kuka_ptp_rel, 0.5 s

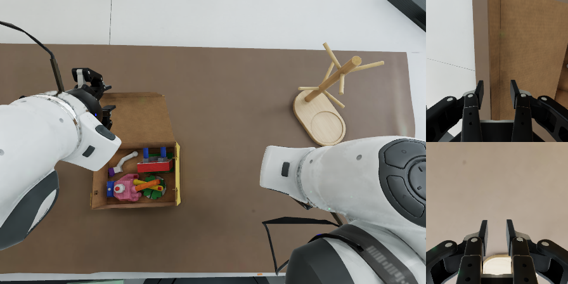R joints 19 -8 8 -114 1 107 -96, 460 -167 242, 0 1 -100, 84 55 0, 24. L joints -35 -5 11 -113 20 137 56, 632 226 284, 52 4 -85, -85 -4 -52, 42. Camera 462 0 751, 15 -2 -99, 1 -100 2

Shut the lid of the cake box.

R: GRIP(24.4)
L: GRIP(41.8)
